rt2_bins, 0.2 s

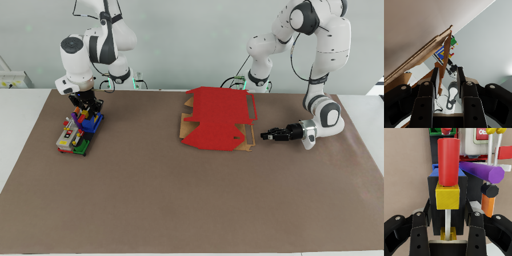R 386 -461 102, 2 -14 -99, -21 -97 13, 47. L 476 328 52, 9 -99 -14, 78 -1 62, 26. Camera 1059 -56 891, -60 5 -80, 3 100 4

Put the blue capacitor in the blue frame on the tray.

0 128 128 128 127 129 129 234 128 128 128 128 128 128 178
